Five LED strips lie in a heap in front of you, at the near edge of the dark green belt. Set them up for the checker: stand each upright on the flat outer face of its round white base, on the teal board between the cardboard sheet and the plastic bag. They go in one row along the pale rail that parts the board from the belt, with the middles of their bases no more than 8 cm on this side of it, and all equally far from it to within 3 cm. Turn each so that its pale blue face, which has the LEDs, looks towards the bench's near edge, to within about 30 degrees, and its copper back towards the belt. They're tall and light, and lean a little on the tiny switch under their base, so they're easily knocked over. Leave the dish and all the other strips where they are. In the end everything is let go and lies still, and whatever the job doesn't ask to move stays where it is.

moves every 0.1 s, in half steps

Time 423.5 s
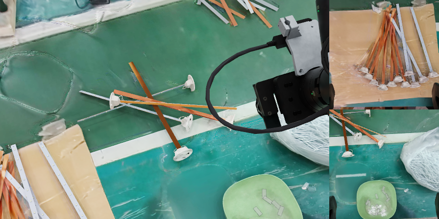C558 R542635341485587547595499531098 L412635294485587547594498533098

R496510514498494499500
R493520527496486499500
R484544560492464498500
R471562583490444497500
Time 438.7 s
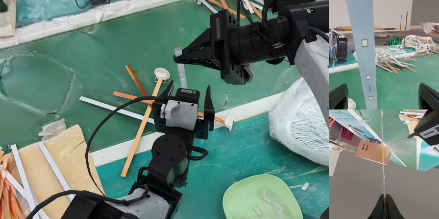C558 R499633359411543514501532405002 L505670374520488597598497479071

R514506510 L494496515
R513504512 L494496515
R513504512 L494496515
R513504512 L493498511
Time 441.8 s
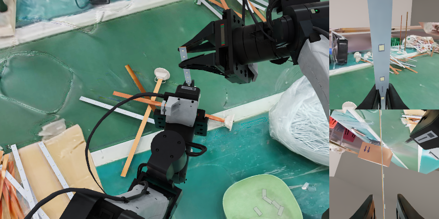C558 R502634359412545515500532405029 L505669376521487597598499479009

R515488504499498502521 L496498499
R545468496510494501510 L496498499
R567454483521488498500 L496498499
R548454459548474490500
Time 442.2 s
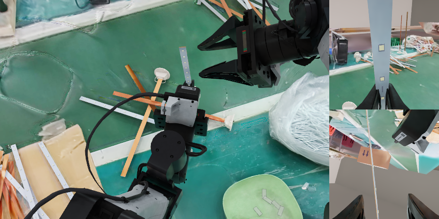C558 R511631356414548514501530404044 L505669376521487597598499479009

R517464445573460483500
R494478432582452479500
R488480424587452476500
R488490424584452473500 L511498499496494499492
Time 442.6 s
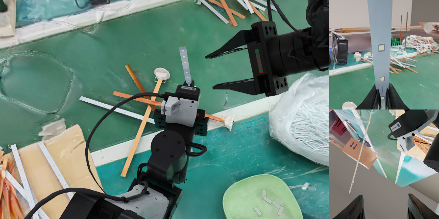C558 R512628347415551515523561424044 L505670376520488597598499480009

R485500427579450470500 L523498498492490498492
R491504435577450467500 L561492496484480500492
R495508436577452467500 L597478493478472498492
R498506437578452465500 L621470483476466498492
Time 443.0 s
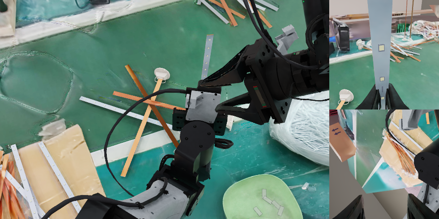C558 R512627336420558517548578459044 L515672376512503599599503488009

R503502437576452465500 L615470480476458496492
R506500441576452465500 L592490484476454496492
R508504442574452464500 L573506485479452494492
R510504441570450463500 L559526483484456491492
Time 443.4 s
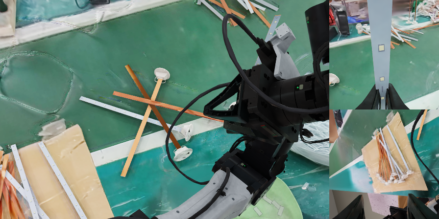C558 R513626326426563522565576502044 L535672373494521598599509504009

R512504441571450461500 L551540479491460489492
R515502444568450463500 L532552482497470487492
R517504447564450462500 L516560486504480486492
R514504456555458467500 L503548490505486489492
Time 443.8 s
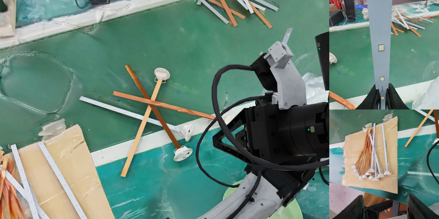C558 R515625317431567528572556541044 L541681371482525595598508516009

R509506465545464473500 L502532492504492493492
R507506483528476481500 L500518494504494495492
R503506497515486490500 L502514492
R499506502506492493500 L500518492
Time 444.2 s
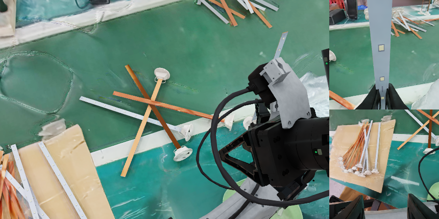C558 R517625314434568532571542557044 L541681371481524595598504518009

R498506501 L502520492
R496506501 L502520492
R496504501 L502520492
R496504501 L502520492
